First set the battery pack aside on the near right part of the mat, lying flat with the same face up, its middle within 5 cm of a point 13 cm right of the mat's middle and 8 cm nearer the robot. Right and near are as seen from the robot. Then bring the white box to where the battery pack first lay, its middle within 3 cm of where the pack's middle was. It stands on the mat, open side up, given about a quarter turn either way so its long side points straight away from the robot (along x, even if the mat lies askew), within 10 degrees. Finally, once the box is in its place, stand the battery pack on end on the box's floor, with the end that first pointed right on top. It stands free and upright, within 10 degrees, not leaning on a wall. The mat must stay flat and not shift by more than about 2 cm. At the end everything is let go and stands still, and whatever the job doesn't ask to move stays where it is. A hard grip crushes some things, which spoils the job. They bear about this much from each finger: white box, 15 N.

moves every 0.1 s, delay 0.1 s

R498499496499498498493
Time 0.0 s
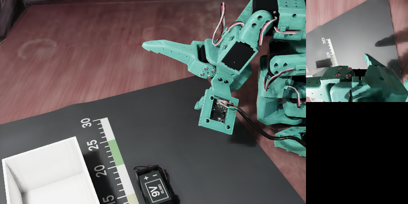C539 R503587354453588511588547502114

R495498493498497497493
R490495485496493493477
R487493479496491489481
R483493474496491486467
R481493471498492484477
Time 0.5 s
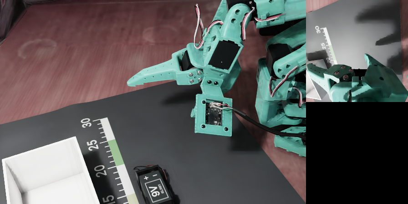C539 R499586345471596500595529511083

R481495468500493481468
R480496466502495480479
R484497474503497485481
R489497482503499491490
R494498491501500496495
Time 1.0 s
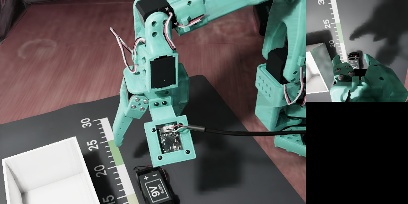C539 R490584332501600502598499519045

R498499496
hold
hold
hold
hold
R500503497500499500500
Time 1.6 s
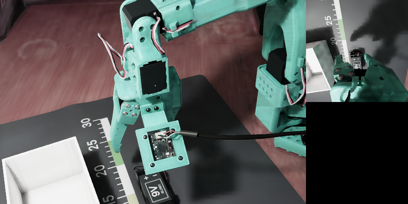C539 R490584331501600502598499520044

R501507495500497500500
R503514491500495500500
R504519488500494501500
R504519488500494500500
R503518490500495500500
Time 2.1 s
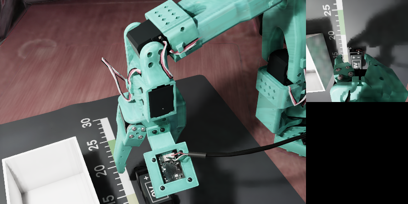C539 R491590326501600502596499528044

R501514494500497500492
R500509498500499500492
R498504499499500501476
R498502499500500501480
R498502499500500500480
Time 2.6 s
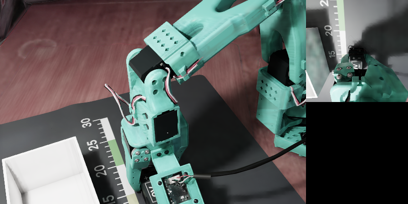C539 R491594325500600501595499530028

R498502499500500500483
R500502500500500500483
R500502500500500500483
R500503500
R500502500
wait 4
R499496501500501500490
R499490502500502500490
R503484513500510499490
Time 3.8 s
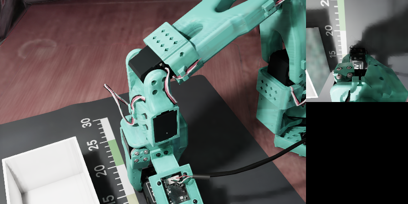C539 R491594325501600502595498530028

R505477522500516500490
R506481536500528501490
R510489546500537501490
R512495551500543501490
R511498551500545501490
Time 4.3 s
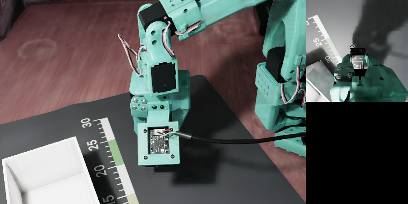C539 R495589343503600502597498477028

R510502545500540501490
R508506538500536502490
R505510525500524501490
R503512514500513500490
R504509506500506499490
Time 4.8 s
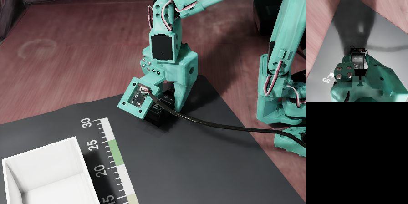C539 R498593359501600501572499431028

R503504502
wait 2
R501499501
R501499501
R501499501
hold
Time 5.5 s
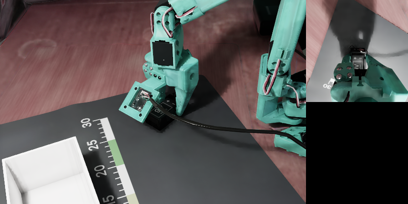C539 R498594360502600501572499430028

hold
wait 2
R502499500500501500514
R502498499500500500505
R500490497500497500510
R497482496501495501505
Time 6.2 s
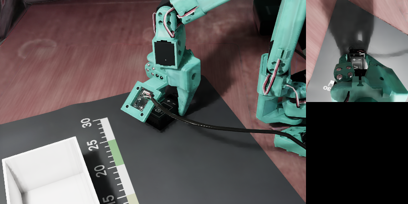C539 R500594360504600500570497429035

R491476487501486503500
R484471478501477505500
R478472469501468506500
R475474464501463508500
R475477460501464507494
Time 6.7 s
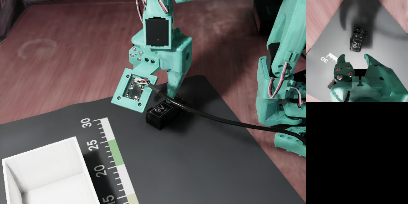C539 R491581349494600502592506461039

R475480459501466506494
R475486458501466507492
R475491457501467507495
R476496458501471506494
R477499459501474506500
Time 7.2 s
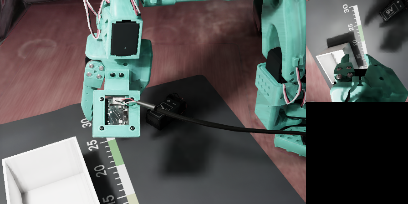C539 R476574330481598496597519515029

R485501469501480504500
R492500479501487503500
R497500489501493501500
R501500494500496500500
R503499496501496500500
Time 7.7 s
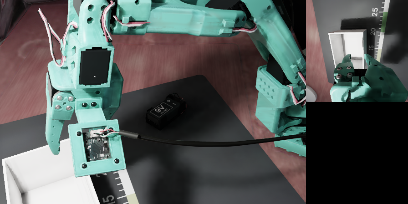C539 R470575322477597493592523531027

R502499496500496500500
R502499495500497500500
R502499496
R502499497
hold
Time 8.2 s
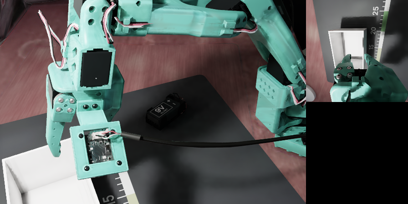C539 R471575321478597493592523533027

hold
hold
hold
R500506500501500498500
R500512500502500496500
R500521500502500494500
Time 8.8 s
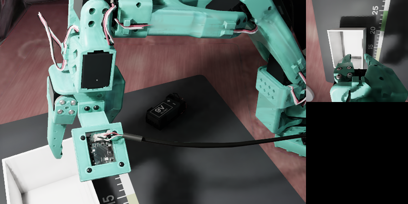C539 R471577321481598494592520534027

R500525500502499494500
R498519499501499497485
R496512498500500499485
R495505498500500500484
R495502498500500500491
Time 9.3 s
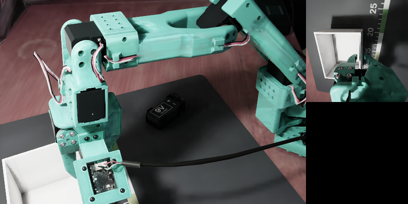C539 R470584320486599496593515535009

hold
hold
hold
hold
R501497501500498501500
R503494502500496501500
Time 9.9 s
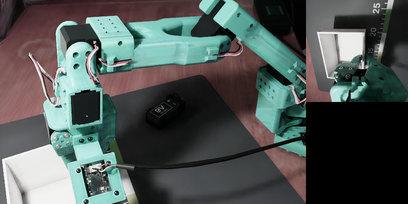C539 R470584320487599496592514537004

R509489505502487501500
R513483507503478502500
R518482509504471501500
R523487511506466499500
R525492512505465498500
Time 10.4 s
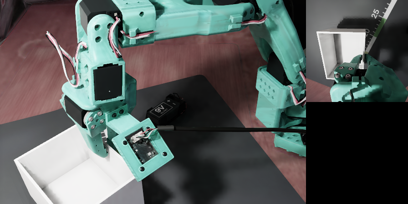C539 R480579323491600498565507576004

R525494513505464498500
R522499513503467499500
R520503512502471499500
R513508508501481500500
R506512505500491501500
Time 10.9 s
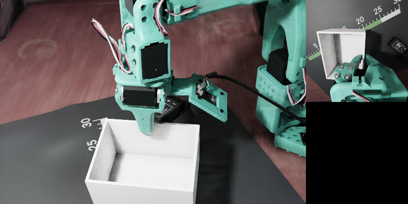C539 R492580328497600501512500599004

R503513503500497501500
R500511501
R498507501
R498505501
R499503501
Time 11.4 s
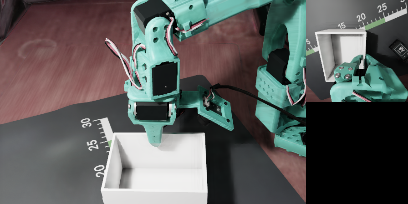C539 R492584329496600500509500600003

R499501500
R498501500
R498501501
R498501501
R498501500
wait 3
R499501501500501500506
R499500502500501500506
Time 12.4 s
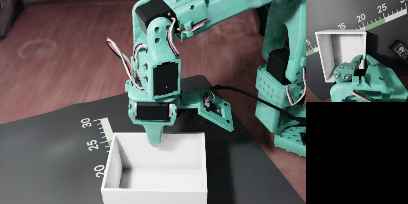C539 R491585328494600499509501600004

R502493504501501499516
R502487504500502499513
R503480505500506499511
R502474506500510500500
R502481512499524500505
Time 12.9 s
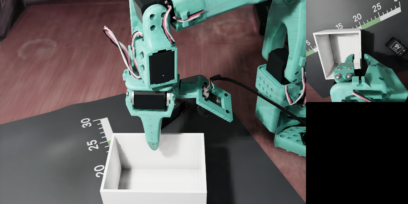C539 R492579331498600501517499599022

R504489517499536500500
R506494520499542499506
R507497522499545499500
R508500523499546498506
R508501523499547498500
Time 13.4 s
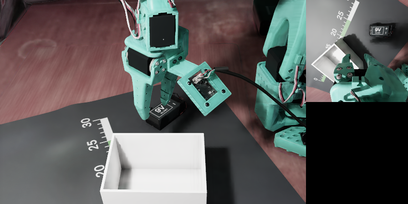C539 R494577341498600501582501557030

R508503522499546499506
R507504521499546499500
R505506521499546500506
R505507521500546500500
R506507520500545500506
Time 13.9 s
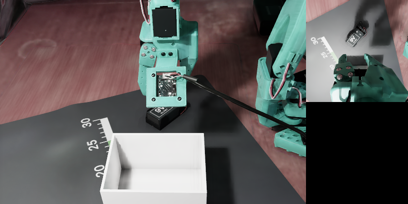C539 R497580352502600501596499473038

R506507519500543500500
R504505514500531500500
R503503509500519499500
R502501504500509499500
hold
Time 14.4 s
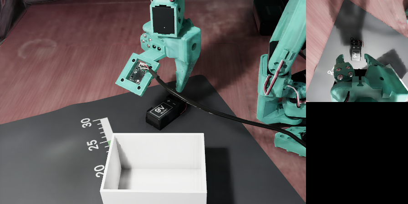C539 R498583359501600501572500431042

hold
hold
hold
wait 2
R501506500
R501514500
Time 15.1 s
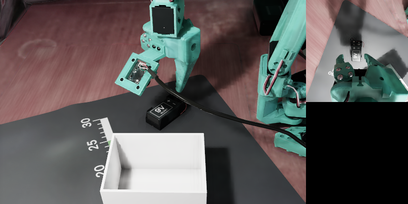C539 R498583358501600501572500430042

R501522500
R501527500
R502521500
R502514500
R499507501500500500478
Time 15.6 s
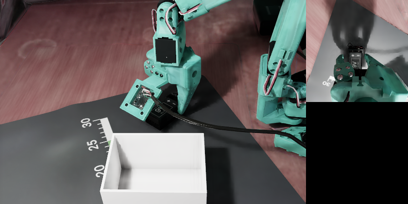C539 R498594359501600501571500430042

R499503502500500500478
R499501502500500500475
R498500501500500500482
R499501501500500499483
R500501501500499499483
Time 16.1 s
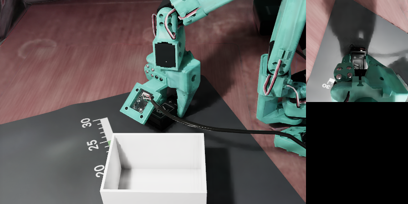C539 R498594359501600501571500430028

hold
hold
R499498500500502500490
R497495500500504500490
R490492498500513500490
R483489496500520501490
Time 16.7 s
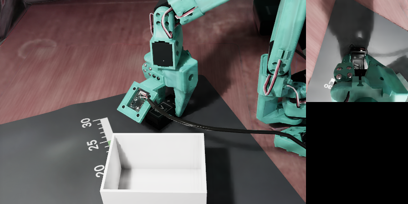C539 R497593359502600501562499422028

R476491493500527501490
R471494492500534501490
R471498491500534501490
R472500491500533501490
R479503493500524501490
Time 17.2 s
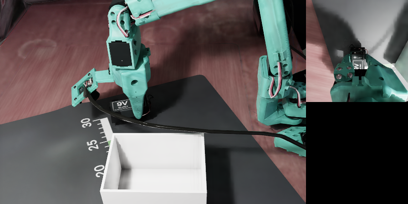C539 R483592357503600501503501400028

R485505494500516502490
R493504495500508500490
R496501496
R498499497
R499499497
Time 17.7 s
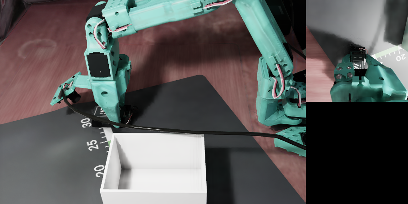C539 R479594357502600501488501401028

R500499497
R500499497
R500499497
R500499497
R499499498
R499499498
R500499498
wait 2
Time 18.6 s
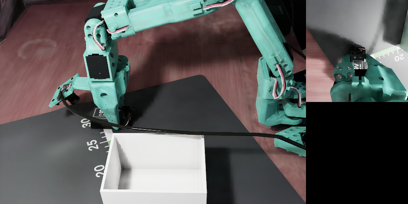C539 R479594356502600501489501401028

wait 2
R500500500
hold
R500500499500500501514
R500499498500499502506
R499496497501499509512
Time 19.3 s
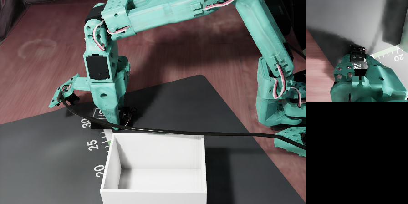C539 R480595355503600501489501401035

R497491497501498517506
R499491498502498522505
R499492499502499526500
R500495499502499527500
R500497499502499527500
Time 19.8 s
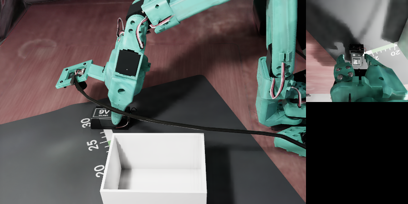C539 R478591355462592505489501401041

R501498499502499527500
R500499499503499527500
R501501499502499526500
R502501499502499526500
R502502499503499524500
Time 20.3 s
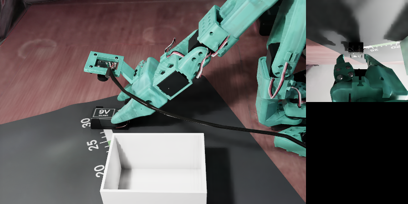C539 R477589355420559509489500401041

R504505499502500521500
R503505500502500515500
R504505500502500508500
R501501500501500504500
hold
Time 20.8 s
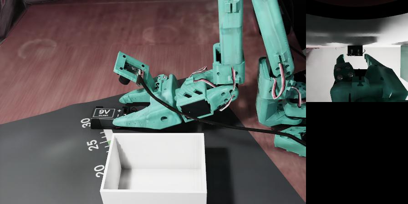C539 R478591354408538510489499401041

hold
hold
R500502500
R500503501
R501505502500501501496
R500505504
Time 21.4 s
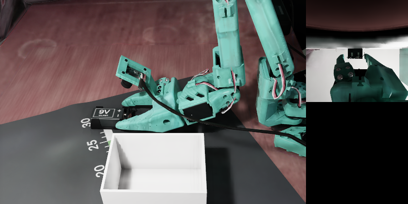C539 R479592354408538510489499401040

R500504505501502500478
R500501505501502501480
R500500503500501501479
R500500503500501500483
R500500503500501500483
